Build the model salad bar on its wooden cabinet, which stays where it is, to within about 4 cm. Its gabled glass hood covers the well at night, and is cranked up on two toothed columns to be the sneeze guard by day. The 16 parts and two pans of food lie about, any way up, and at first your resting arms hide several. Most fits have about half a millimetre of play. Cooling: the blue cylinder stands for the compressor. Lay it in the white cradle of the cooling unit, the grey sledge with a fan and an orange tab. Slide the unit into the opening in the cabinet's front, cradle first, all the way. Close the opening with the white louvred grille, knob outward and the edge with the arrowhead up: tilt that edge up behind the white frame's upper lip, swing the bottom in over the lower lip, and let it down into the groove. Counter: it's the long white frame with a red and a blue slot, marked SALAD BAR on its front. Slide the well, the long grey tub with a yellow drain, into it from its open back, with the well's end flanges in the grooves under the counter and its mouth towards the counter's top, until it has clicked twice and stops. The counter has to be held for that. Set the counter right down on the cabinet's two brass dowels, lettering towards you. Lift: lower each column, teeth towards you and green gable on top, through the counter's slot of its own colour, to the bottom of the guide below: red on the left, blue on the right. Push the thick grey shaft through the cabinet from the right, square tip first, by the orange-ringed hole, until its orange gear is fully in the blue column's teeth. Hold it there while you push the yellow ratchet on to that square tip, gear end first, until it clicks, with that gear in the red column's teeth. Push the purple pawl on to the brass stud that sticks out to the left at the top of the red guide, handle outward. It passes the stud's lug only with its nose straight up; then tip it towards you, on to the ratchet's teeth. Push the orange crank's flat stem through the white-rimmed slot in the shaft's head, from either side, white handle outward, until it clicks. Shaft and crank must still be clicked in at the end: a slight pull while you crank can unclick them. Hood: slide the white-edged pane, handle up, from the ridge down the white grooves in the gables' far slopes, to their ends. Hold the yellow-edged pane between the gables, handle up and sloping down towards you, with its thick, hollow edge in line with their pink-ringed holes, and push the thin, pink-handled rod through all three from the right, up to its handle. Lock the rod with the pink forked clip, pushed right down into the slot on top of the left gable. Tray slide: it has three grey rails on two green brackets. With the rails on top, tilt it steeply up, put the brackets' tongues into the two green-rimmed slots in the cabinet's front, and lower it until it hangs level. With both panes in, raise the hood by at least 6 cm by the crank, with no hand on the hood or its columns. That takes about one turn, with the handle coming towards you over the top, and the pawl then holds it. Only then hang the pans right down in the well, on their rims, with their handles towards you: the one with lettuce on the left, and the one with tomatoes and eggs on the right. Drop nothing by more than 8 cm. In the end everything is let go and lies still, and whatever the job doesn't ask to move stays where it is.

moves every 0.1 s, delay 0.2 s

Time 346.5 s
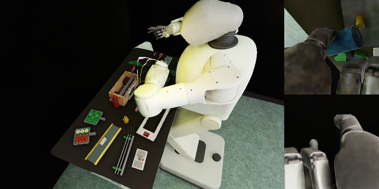C549 R513650546400504494500422438048e635603516 L537691445513599504492497600030e508625341

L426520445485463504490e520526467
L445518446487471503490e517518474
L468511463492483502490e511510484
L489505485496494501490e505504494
